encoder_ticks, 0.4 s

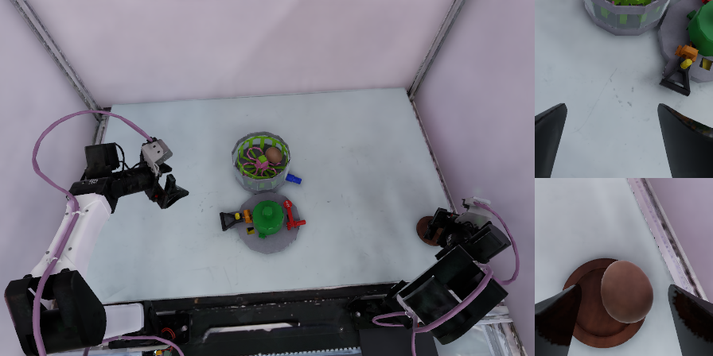R joints -59 72 13 23 -32 -21, 211 -510 44, 81 -33 -49, -37 -93 1, 76. L joints 5 81 58 -29 49 44, 344 225 177, 48 -72 -50, -83 -55 -1, 83. Camera -91 5 923, 49 -2 -87, -7 -100 -1
1380,2871,2201,2310,1681,1810,76,2103,2967,2705,1723,2606,2548,83

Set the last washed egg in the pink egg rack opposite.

1383,2873,2202,2311,1687,1811,71,2103,2967,2705,1723,2606,2548,83
